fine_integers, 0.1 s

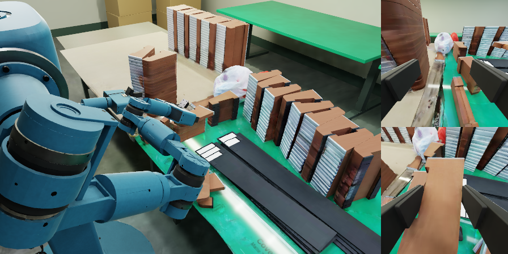R 531 53 186, 80 20 -57, 25 -97 1, 51. L 445 285 186, 98 3 -21, 3 -100 1, 72. Camera 5 -720 801, 46 67 -58, 83 -56 0
53130,5343,18631,-26664,-3490,-13950,5085,44476,28513,18592,-24298,-420,-19688,7190

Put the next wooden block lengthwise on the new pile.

48457,-5076,12494,-27800,-734,-14340,3046,44485,28516,18614,-24296,-425,-19695,7196
